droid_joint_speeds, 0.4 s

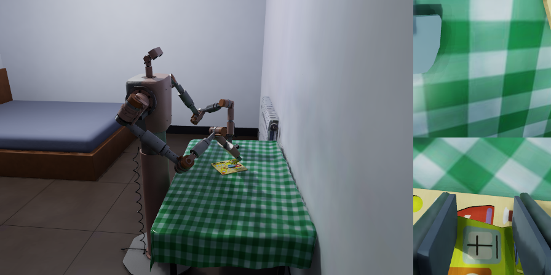R joints 142 -90 -142 -79 29 70 22, 529 39 67, 53 42 -74, 58 -81 -5, 28. L joints -118 -69 129 -106 -51 96 -49, 471 245 69, 1 -38 -93, -2 -93 38, 78. Camera 513 -1776 863, -10 93 -34, 99 10 0

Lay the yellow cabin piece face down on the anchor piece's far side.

[-0.09, 0.15, 0.02, -0.15, 0.18, -0.31, -0.16, 0.71, 0.11, 0.03, -0.23, -0.01, -0.26, -0.14, 0.15, 0.00]
